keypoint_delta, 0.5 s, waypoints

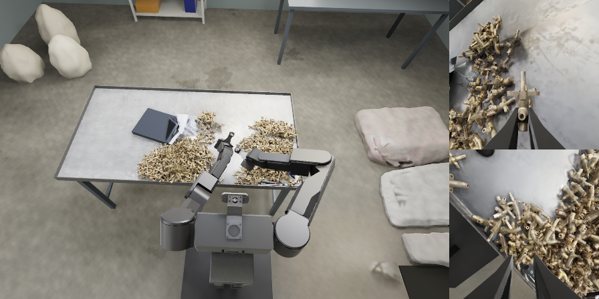R 142 1217 630, -9 97 20, 61 -11 78, 21. L -7 1305 840, -16 60 78, 84 49 -21, 11. Camera 1373, 1 86 52, 100 -1 0

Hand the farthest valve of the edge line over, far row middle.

R511535487501502498495497512 L493493534526530467538553461
